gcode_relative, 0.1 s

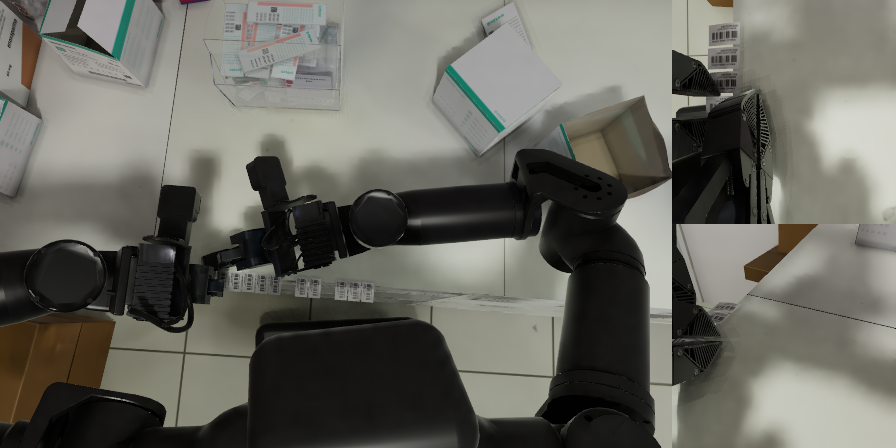R 237 217 14, -11 74 -66, 20 -64 -74, 2. L 197 221 13, 0 0 -100, -10 -100 0, 19. Camera 150 5 849, 18 0 -98, -3 -100 0

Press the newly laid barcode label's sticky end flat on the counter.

T1 G91 G1 X2.3 Y-15.1 Z13.5 A0.0 B0.0 C0.0 S2.8
T2 G91 G1 X0.0 Y0.0 Z0.0 A0.0 B0.0 C0.0 S15.1
